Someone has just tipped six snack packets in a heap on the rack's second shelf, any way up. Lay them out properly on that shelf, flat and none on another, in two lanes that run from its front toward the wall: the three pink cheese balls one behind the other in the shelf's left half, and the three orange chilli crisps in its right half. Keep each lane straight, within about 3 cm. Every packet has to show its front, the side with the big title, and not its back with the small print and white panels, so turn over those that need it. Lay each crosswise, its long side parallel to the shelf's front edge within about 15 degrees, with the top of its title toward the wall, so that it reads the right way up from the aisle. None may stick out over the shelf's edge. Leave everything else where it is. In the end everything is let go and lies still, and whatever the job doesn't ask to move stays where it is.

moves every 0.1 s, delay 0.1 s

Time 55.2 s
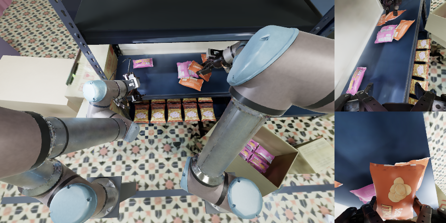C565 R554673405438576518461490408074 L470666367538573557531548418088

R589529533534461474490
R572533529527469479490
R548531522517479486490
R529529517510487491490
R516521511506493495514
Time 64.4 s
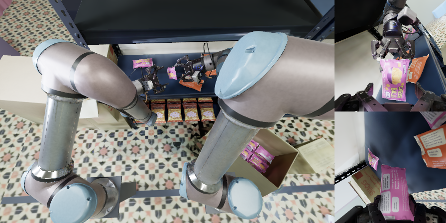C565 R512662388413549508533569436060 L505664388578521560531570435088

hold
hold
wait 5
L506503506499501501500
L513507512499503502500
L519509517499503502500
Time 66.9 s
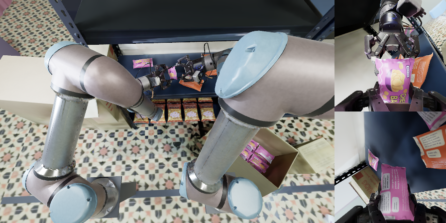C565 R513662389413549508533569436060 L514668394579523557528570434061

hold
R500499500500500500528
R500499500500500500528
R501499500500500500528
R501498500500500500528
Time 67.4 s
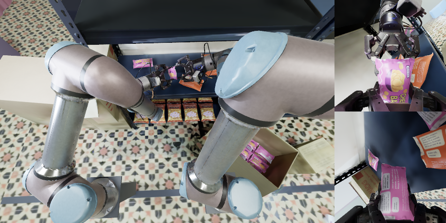C565 R513662389413548508533569436063 L514668395579523557528570434061

R511493499500500500521
R521487499501500500507
R535491505509501493500 L495501501492497498490
R545497512517503486500 L491502502485494495490
R546512521527503475500 L482504503469487490490
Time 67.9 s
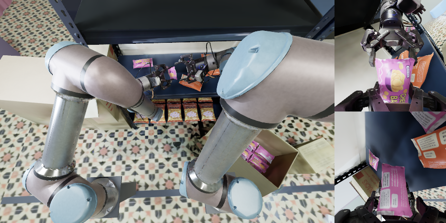C565 R517660388414550508534570437087 L514669395578523557529568433061

R544525528535503467500 L474504505457480485490
R542534535540501459500 L468505506447473481490
R542538540543499453500 L464506507442467478490
R540535543543496447500 L461506507440462476490
R541532545541495443500 L460507507441458475490
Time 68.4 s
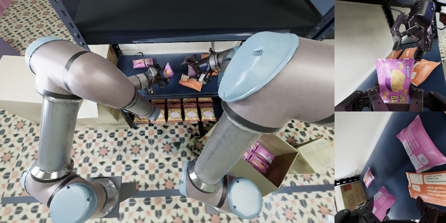C565 R530668397435570531559572462087 L506670396571538560553528420061

R541523546537493440500 L459507506443455474490
R540515545532493438500 L459507506445452473490
R536509541526494441500 L459507506447449473490
R532506536520496446500 L459507506449447473490
R524506531514497459500 L459506506452444473490
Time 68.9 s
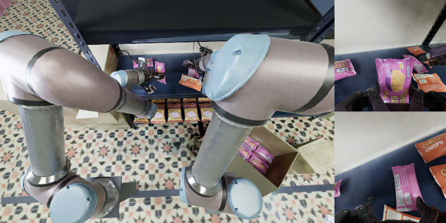C565 R542675410480580556594532489087 L494673398555558560583468455061

R516509526509499471500 L458506506455442474490
R510508518505499483500 L458506506458439475490
R505506511503500491500 L458506506461437476490
R502504506501500495500 L459505507464434477490
R501502503 L459506507467432478490
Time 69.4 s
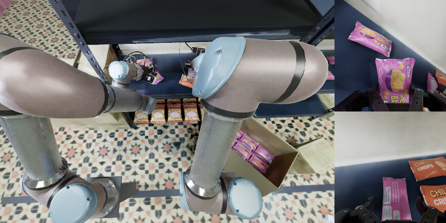C565 R547677417502577564600504492087 L482676400536574557575441529061

R500501502 L460506507471432479490
L461507507474432481490
L467513509480442485490
L472519511485451489490
L481521511491467493490
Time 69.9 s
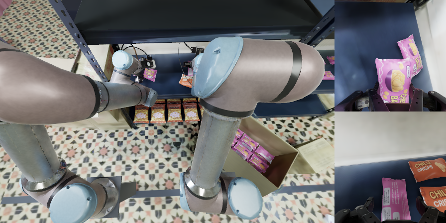C565 R547678417504577564600502492087 L471678402517585551528447580061

L488524511495480496490
L494519508497489498516
L497513505499495499516
L499507503499497499516
L499504501500499500516
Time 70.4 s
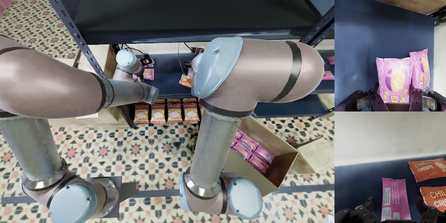C565 R547678417504577564600502492087 L467684405508588548501452588061

L499502501500499500515
hold
hold
hold
hold
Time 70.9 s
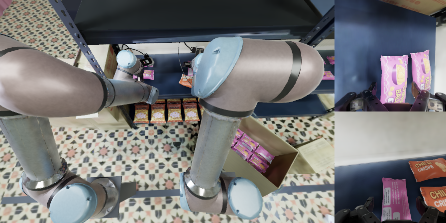C565 R547678417503577564600502492087 L467685405508588547500452588076

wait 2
R502506507501499501500 L500488495
R504511514501498501500 L500477491
R504517519 L501473478502516506500
R504521522 L502474466505532513500
R503520520 L503482458507547520511
R502518517 L504489454510557524511
R501514513 L505494452512562527511
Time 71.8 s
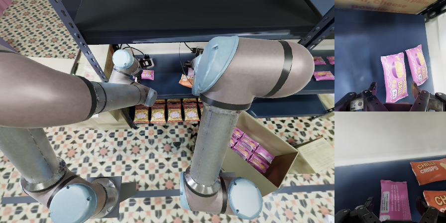C565 R548682422502577564600503494087 L467679399510587548522451584077

R501511510 L505498452514564529511
R500507507500499500460 L505499454515565530500
R500505505500499500460 L504499455516565530500
R500503503500499500460 L504497458517564531500
R500502502 L504495461518564531500
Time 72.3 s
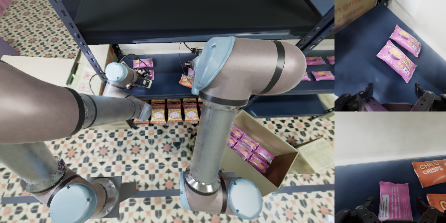C565 R548685425501577564600503494087 L468678387517584551576456548087

R500502501500500500460 L504492465520564531500
R500502501500500500460 L504490468521563532500
R500501501500500500460 L504488472522563532500
R500501501500500500460 L503486475523562533500
R500500500 L503483478524562533500
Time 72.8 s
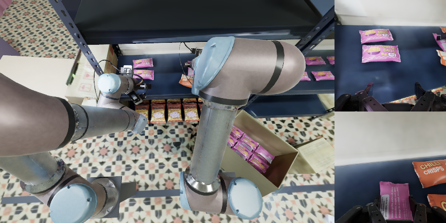C565 R548686425501576564600503495061 L469676375525581553596487474087

L503481481525561533500
L503479483526560533500
L503478485527559533500
L503480486525553530500
L502482488524547527500
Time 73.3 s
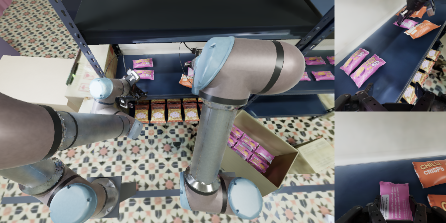C565 R548686425501576564600503495061 L469671370532577555564525428087

L502486490519537521500
L501489493515528516500
L501493495509518510500
L500495497506511506500
L500497498503505503500
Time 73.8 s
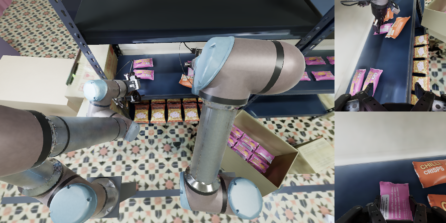C565 R548686425501576564600503495061 L470666367538574556521553417087

L500498498501503502500
hold
hold
hold
hold
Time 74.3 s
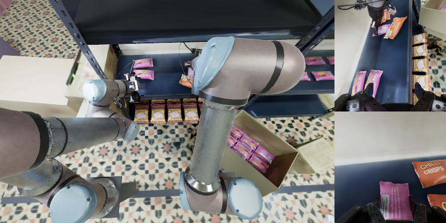C565 R548686425501577564600503495061 L470666367538574556516554418087

hold
hold
hold
R500489495 L506499503498494494500
R500479490 L511496506495489489500
R498470483498505514490 L522492512488478476500
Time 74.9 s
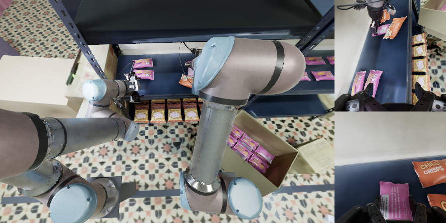C565 R548685425501577564600503495061 L470666367538574556518554417087

R495464478496509529490 L531487517483469466500
R492467476492515543490 L539484521477462457500
R490471475489519553490 L544482524473458452500
R489475476484521558490 L547482525469458449500
R488477476480523560490 L548482525467458447500
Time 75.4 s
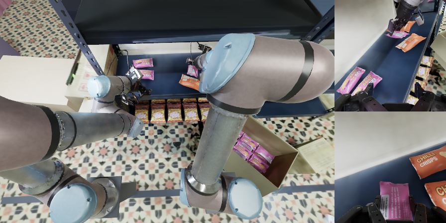C565 R546677419484578561593532483061 L479662372545569556558525422087

R488478477475523560490 L548483525464461446500
R488478477471523560490 L548484525462462445500
R488478477467521557490 L548486525459465445500
R489478478464520555490 L547488525457468445500
R491479481464516549490 L547491525454471446500
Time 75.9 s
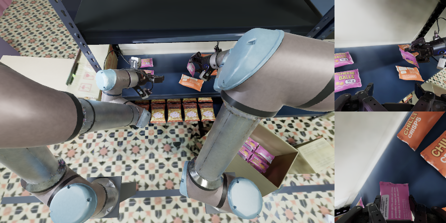C565 R542672411449572548552570451061 L494657379560560554580460456087

R492481483466513543490 L547493525452474446500
R494484488472509533490 L547495524450478447500
R496487491478507525490 L546497524448481448500
R498491495486504516490 L546498524446484449500
R499494497492503509490 L545500523444488450500
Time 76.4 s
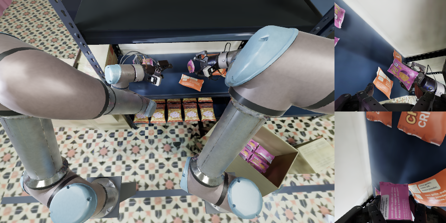C565 R540667406428560535517564425061 L507655385575547546552415502087

R500497499496501505490 L545501523442491452500
L545502522441495454500
L542503520446498461500
L540503519451501466500
L535504515465502477500
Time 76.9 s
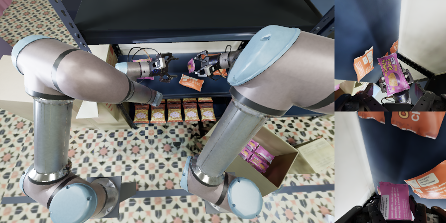C565 R539666405424556532510560420061 L523654393591526531501422562087

L531505512477501485500
L522505508487501492500
L515504505494500496500
L508503503497500498500
L504502502
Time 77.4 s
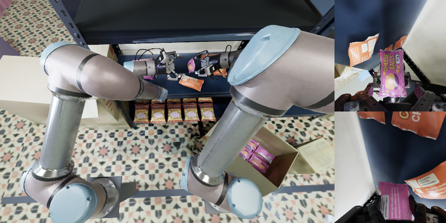C565 R540666405423556532510560420061 L531655396595517525490440579087

L502502501
hold
hold
hold
hold
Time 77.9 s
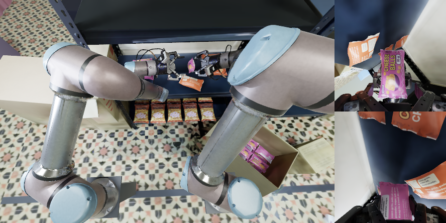C565 R540666406424556532510560421061 L532656397595517525490441580087

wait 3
L502502502
L505505503500499499500
L512507505
L518509507
L523508507
L526508508
L524506507
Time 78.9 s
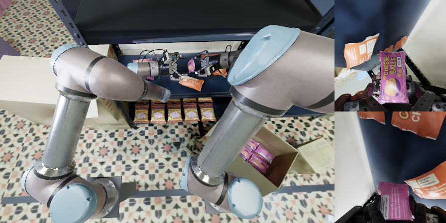C565 R540666405424556532510560420061 L535658398595516526489441580087

L522505506
L517504505
L513503504
L509502502499499500460
L506501502499499500460
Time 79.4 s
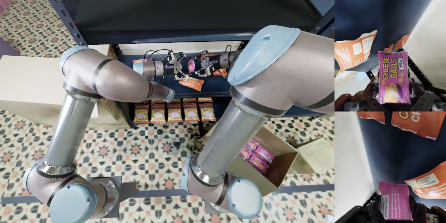C565 R540666405424556532510560420061 L541659400595516526488441580087

L504501501499499500460
L502500500
L501500500500500500460
L501500500500500500460
L501500500500500500460
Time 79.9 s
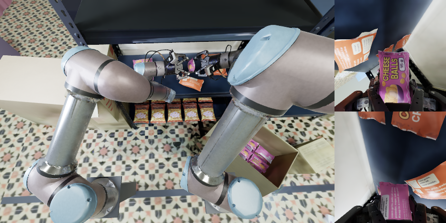C565 R540666405424556532510560421061 L543659400595516526488441580062

R500500500500500500527 L501500500500500500460
R500499500500500500527
R501499499500500500527
R501499499500500500527
R510492496500500500520
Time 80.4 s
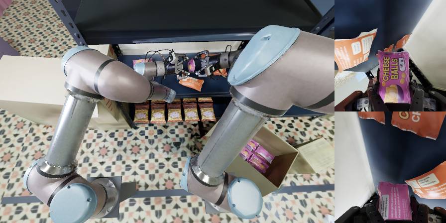C565 R540666405424556532510560420074 L543659400595516526488441580062

R520486492500500500506
R546484481502507493500 L494502499506500504490
R568484471504513486500 L488503497511500509490
R589492463507521477500 L475507494524502519490
R602500457509528470500 L463507491535503527490
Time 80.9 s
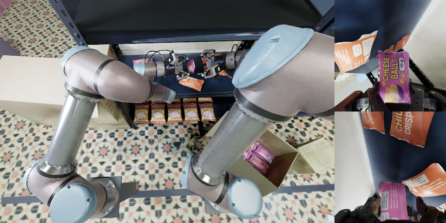C565 R549662402428559536510560421087 L542660400595518527490438578062

R609507454510532466500 L453510488543507535490
R611511452510534464500 L446512486549510540490
R603510456510532466500 L442513484551514544490
R594509459509530468500 L439513483552517546490
R574506468507524475500 L438514482551521547490
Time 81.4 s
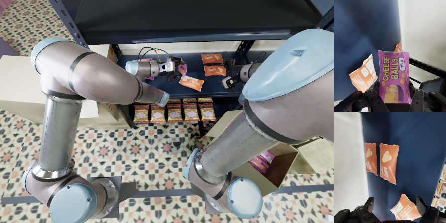C565 R580664389465573559507565425087 L529664397587537533521412543062

R557504475506518480500 L437514482550524548490
R537502483504512487500 L436514482548528549490
R522501490502507492500 L436514482546530549490
R512501494501504496500 L436514482543533549490
R506501497 L436514482541535550490
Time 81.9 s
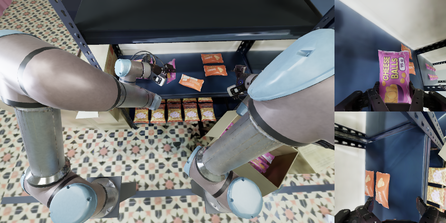C565 R596666382491573567507568427087 L510668392571559538567427487062

R503501498 L436514482537538550490
R502501499 L436514482535540551490
L436514482531543551490
L437513482528544552490
L437514482524546552490
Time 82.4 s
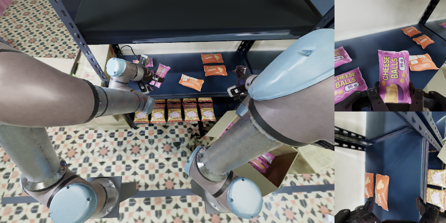C565 R597666381493573568507568427087 L492673386550576541577482438062

L437514482521547552490
L439514482517548551490
L440515483513547550490
L450520488509540543490
L459525494506533535490
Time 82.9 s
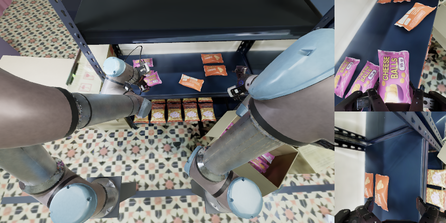C565 R597666381493573568507568427087 L473677382525588540535531411062

L473526499503522524490
L483525502502514514490
L491520502501507508515
L495513502500504504515
L497508501500502502515
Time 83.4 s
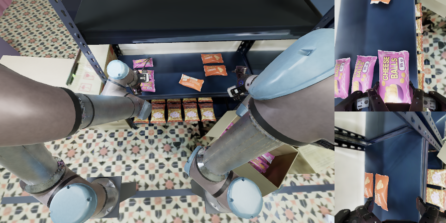C565 R597666381493573568507568427087 L465684381512591539505539408062

L498504501500501501515
L499502501500500500514
hold
hold
hold
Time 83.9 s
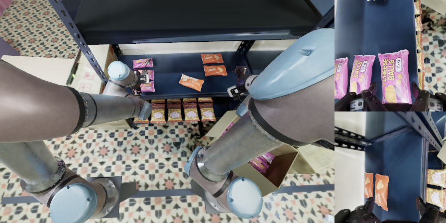C565 R597666381493573568507568427087 L465686381512591539504539408076

hold
L500487496
L500476492
L526471495505503496511
L553471499510505493511
L580478507511508489511
L598485513511511486511
L609492516504514484500
